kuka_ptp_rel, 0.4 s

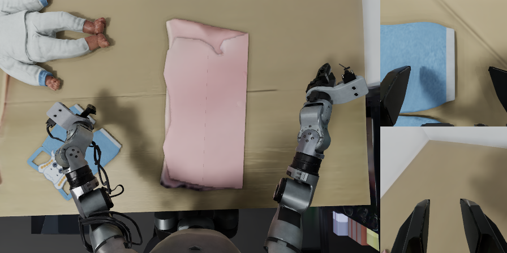R joints -62 -34 -12 50 59 16 -27, 459 -363 149, 77 -48 -42, -64 -60 -49, 29. L joints -47 45 11 37 -66 51 46, 343 376 39, 40 42 -82, 73 -69 0, 82. Camera 301 4 713, 1 2 -100, 0 -100 -2

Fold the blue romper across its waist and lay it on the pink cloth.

R: GRIP(30.0)
L: PTP_REL {A1 -0.26, A2 0.17, A3 -0.11, A4 0.45, A5 -0.22, A6 0.21, A7 0.33}
